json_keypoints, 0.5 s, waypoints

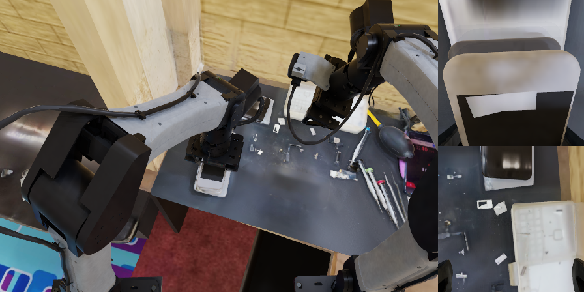R 368 -191 113, 23 29 -93, 92 -37 11, 93. L 267 19 33, -4 4 -100, -25 -97 -3, 60. Camera 0 15 703, 42 -1 -91, -2 -100 0
{"right": {"points": [340.5, -225.7, 224.8, 315.3, -170.4, 106.8, 419.9, -211.7, 119.4]}, "left": {"points": [271.6, 15.2, 152.8, 257.1, -19.3, 32.0, 277.0, 58.3, 34.0]}}

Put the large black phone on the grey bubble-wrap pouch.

{"right": {"points": [336.6, -226.2, 227.8, 310.6, -169.3, 110.5, 416.2, -211.1, 122.4]}, "left": {"points": [282.7, 13.7, 144.9, 276.6, -5.6, 25.0, 286.2, 32.9, 24.9]}}
